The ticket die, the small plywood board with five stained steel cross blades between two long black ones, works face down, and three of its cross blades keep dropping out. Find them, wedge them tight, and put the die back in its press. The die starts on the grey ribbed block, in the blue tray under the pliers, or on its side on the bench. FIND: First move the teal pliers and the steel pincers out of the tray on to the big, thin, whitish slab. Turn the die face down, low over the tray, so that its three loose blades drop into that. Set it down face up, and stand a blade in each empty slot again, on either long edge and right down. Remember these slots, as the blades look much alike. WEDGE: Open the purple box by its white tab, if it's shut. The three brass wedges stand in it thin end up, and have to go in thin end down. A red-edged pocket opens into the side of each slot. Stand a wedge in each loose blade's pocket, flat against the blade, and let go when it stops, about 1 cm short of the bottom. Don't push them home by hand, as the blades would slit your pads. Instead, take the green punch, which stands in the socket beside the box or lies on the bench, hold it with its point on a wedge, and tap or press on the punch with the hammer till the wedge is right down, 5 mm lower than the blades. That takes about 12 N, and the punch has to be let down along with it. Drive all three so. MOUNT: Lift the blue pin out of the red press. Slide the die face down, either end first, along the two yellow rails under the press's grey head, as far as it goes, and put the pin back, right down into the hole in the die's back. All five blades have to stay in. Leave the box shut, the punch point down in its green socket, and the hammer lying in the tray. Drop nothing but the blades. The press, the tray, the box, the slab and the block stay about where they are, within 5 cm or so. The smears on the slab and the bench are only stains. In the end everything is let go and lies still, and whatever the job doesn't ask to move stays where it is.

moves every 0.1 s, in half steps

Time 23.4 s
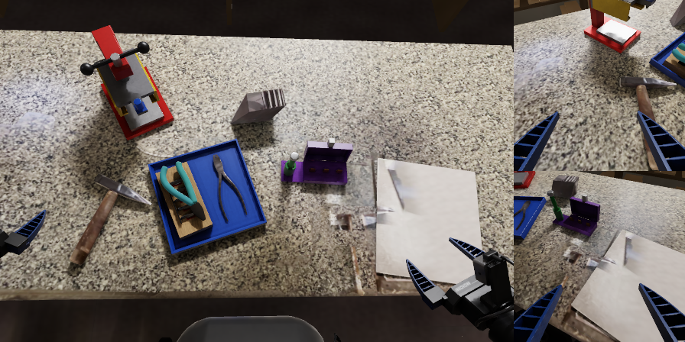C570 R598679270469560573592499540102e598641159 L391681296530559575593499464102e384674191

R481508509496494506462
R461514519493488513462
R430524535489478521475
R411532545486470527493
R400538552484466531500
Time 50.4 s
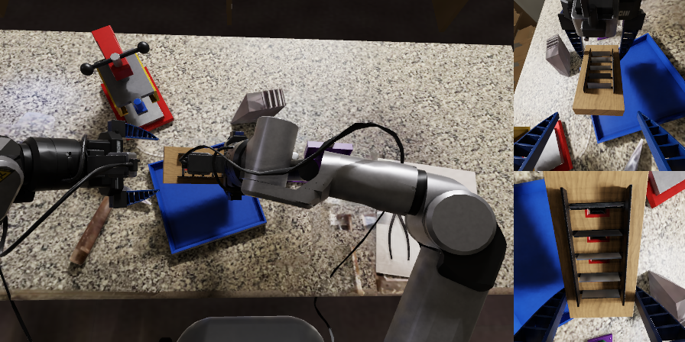C570 R493693321472590532502468595080e570616272 L459675316571566525502533406102e382654244

R501492510504492504490 L515498507502508502500e503480514
R500494506
R498494502
R498494502
R498494502
R498494502
R498494502
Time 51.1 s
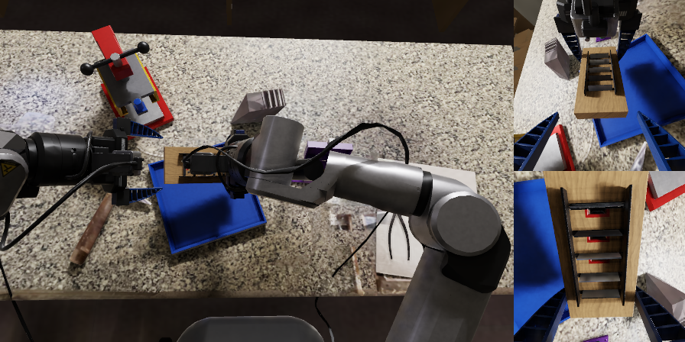C570 R494693322470590532500467594080e572616272 L460675316571566523499534406102e383652246

R498496502
hold
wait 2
L514514503500498500500
L528528504500496498500
L540538505
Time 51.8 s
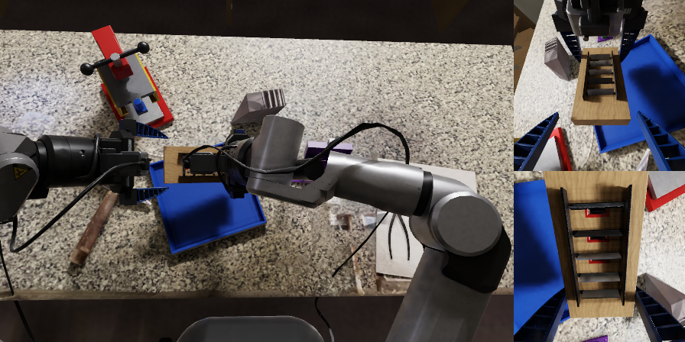C570 R494692322470590532500466594080e572616272 L463679318571566525502534406102e384653246

L543542507
L537532507
L526522504
L514510503
L506504500
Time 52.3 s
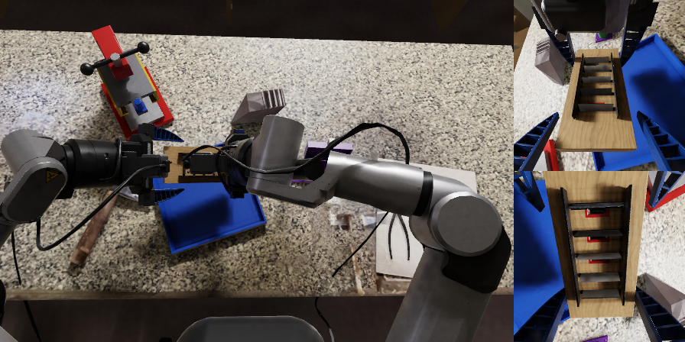C570 R494692322470590532500466594080e572616272 L469685319571566524501534406102e386657249

hold
hold
L500500500500500500460
L500500500500500500460
L500500500500500500460
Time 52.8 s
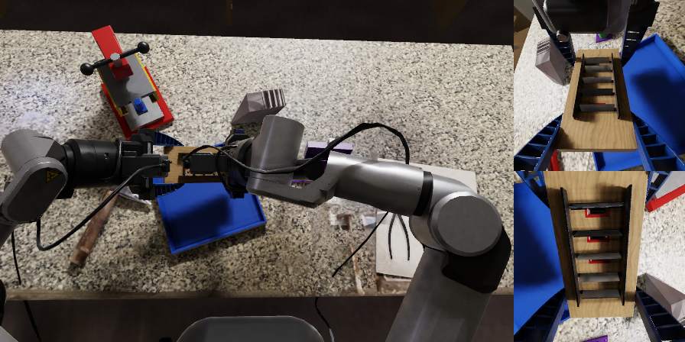C570 R494692322470590532500466594080e572616272 L469685319571566525501534406080e386657249

L502500500500500500460
L502500500500500500460
L500500500500500500460
hold
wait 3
R500498500500502500519
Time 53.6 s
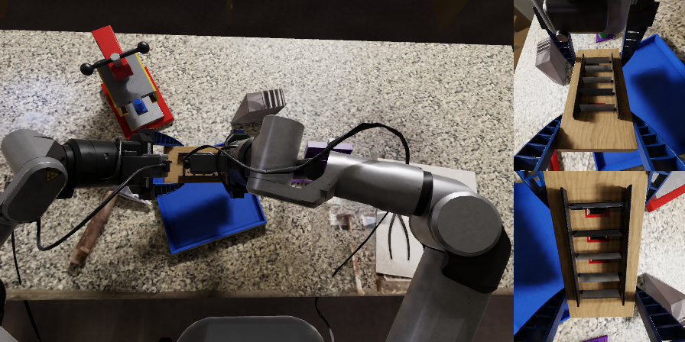C570 R494692322470590532500466594081e572616272 L469685319571566525501534406080e386657249

R500498500500502500519
R500500500500500498516
R504504498
R504506498
R504506496
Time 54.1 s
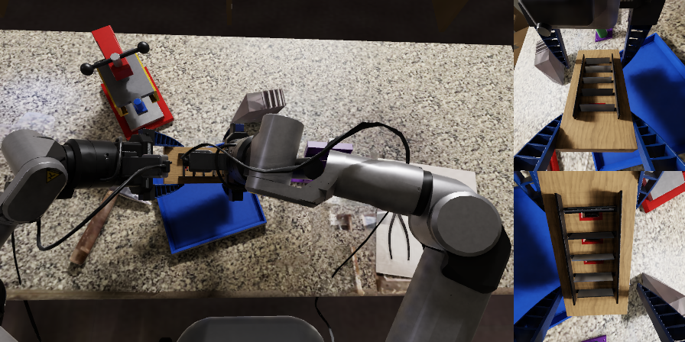C570 R493691323469589533501466594097e572616272 L469685319571566524501533406080e386657248

R504506496
R505498492
R509488489
R515474487 L500498498514496497490
R517466485 L498498498526494494490
R533466484498504500500 L489502489544492495490
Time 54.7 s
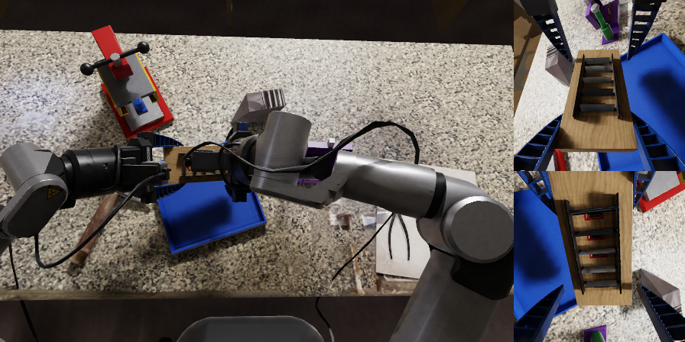C570 R496686320470590532502466594097e575613270 L470684319572559536506547412080e383659242

R547470487496508502500 L487502489558488492490
R568482491492514505500 L486504479562492493490
R574490495490516507500 L482504475564494495490
R580498494488518505500e560518472 L480496475566496495490
R580500494488518505500e556520472 L480494475566498497490
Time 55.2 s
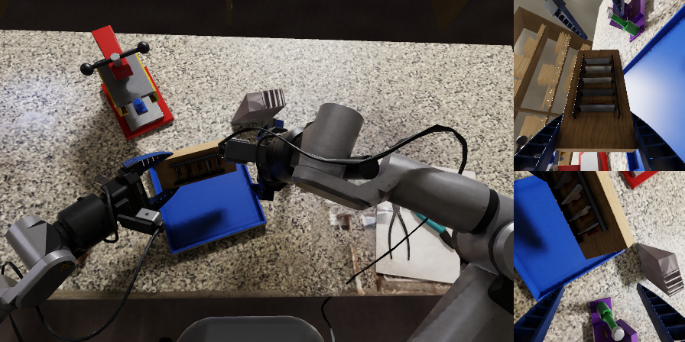C570 R511680319469590531516473595097e587612263 L466681316572523565512588455080e379670216

R578500492488518507500 L483496481563500507490e517540429
R580500494488518507500 L485502485561500518490e559594427
R578500494488518505500 L489500493565502533490e566596443
R580500494490518505500 L490496497568504547490e559578460
R580498494490518507500 L494496498566504553490e544554475
